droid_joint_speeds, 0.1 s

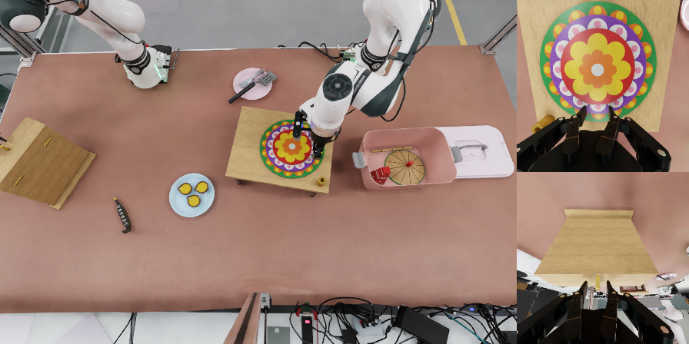R joints -13 32 -49 -92 58 77 41, 490 -851 284, 27 66 -70, -93 38 -1, 43. L joints -24 10 -10 -122 6 131 62, 472 224 186, 0 3 -100, -98 18 0, 50. Camera 869 35 1046, -34 -2 -94, 0 100 -2

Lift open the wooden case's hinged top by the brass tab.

[0.00, -0.01, 0.00, -0.01, -0.01, 0.01, 0.00, 0.53, 0.00, 0.00, 0.00, 0.00, 0.00, 0.00, 0.00, 0.44]
